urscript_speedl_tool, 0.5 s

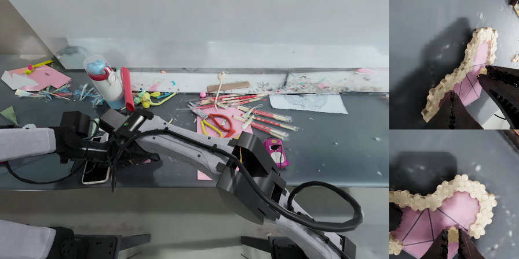R -167 545 230, -15 96 22, 81 -1 59, 11. L -219 548 216, 69 71 15, 69 -71 14, 0. Camera 562, -1 86 51, 100 1 0

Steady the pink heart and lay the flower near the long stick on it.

speedl(in_tool([0.002, -0.002, -0.012, 0.00, 0.00, 0.00]), a=5) # right
rq_move(240) # right
speedl(in_tool([0.000, 0.000, 0.000, 0.00, 0.00, 0.00]), a=5) # left
rq_move(255) # left
